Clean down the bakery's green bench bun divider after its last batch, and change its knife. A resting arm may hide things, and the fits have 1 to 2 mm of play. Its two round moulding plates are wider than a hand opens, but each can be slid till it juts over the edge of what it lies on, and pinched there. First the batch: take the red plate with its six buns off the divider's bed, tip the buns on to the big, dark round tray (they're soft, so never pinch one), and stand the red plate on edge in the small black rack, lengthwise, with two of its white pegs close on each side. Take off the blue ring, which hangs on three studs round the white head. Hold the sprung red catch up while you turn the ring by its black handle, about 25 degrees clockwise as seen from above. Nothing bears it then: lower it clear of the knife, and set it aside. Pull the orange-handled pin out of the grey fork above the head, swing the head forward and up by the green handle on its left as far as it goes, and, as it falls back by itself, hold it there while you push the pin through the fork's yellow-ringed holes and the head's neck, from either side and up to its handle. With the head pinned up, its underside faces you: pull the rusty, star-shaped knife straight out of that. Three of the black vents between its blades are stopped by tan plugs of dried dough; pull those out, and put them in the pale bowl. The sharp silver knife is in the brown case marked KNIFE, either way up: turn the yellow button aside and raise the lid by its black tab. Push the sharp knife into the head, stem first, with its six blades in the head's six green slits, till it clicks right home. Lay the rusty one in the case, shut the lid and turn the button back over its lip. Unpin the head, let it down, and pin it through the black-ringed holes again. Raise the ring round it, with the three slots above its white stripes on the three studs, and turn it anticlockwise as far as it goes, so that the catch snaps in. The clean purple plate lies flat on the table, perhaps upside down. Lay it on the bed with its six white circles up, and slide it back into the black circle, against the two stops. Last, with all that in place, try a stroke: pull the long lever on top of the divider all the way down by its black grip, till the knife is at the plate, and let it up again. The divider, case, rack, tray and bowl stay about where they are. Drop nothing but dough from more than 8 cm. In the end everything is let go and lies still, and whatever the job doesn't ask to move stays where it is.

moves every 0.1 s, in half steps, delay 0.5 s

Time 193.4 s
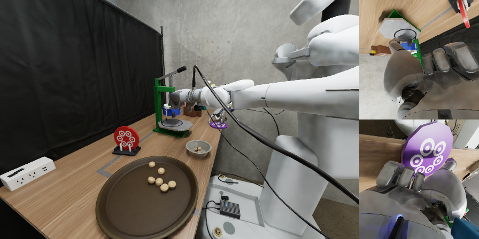C519 R577595494475571434569466437093e700531479 L499542412476587544411462526093e587501293

R504504501 L498502496
R503504500 L498502496
R503504500
R503504500
R503504500
R503504500
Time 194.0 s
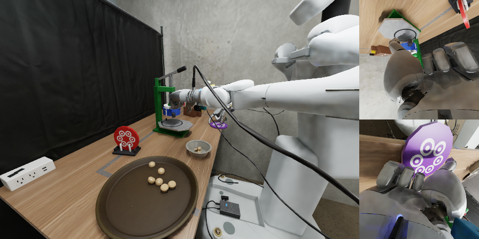C519 R577595494475570434569466437093e700531479 L499543412476587543411462526093e587501293

R503504500
R503504500
R503504500
R492486504
R484470508
R484446508498502499500
R487424507497504500500
R502438504488512499500
R516462502479520494500
R526482500475524490493
R524486501475522490493
R524488501475522490490
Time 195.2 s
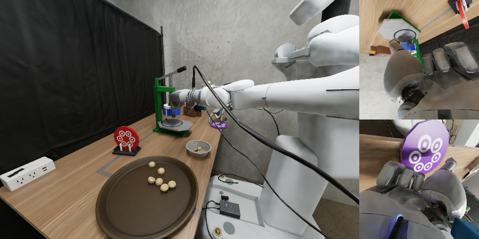C519 R577590495476570432567462436093e700532479 L499543412476587543411462526093e587501293

R525488504475524490494
R523488503475524490492
R525488504475524490494
R524488501475524490491
R526488502475524490495
